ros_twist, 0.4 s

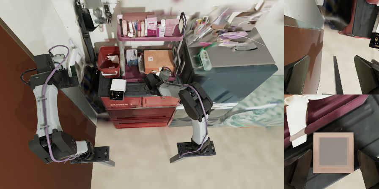R 412 -139 19, 68 -41 -61, -51 -86 0, 87. L 327 380 234, 63 6 -78, 9 -100 0, 86. Camera -122 24 923, 47 -3 -88, -5 -100 1

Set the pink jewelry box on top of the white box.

right_twist: {linear: {x: -0.004, y: 0.003, z: 0.008}, angular: {x: 0.01, y: -0.01, z: 0.00}}
right_gripper: {position: 0.056}
left_twist: {linear: {x: 0.000, y: 0.000, z: 0.000}, angular: {x: 0.00, y: 0.00, z: 0.00}}
left_gripper: {position: 0.087}
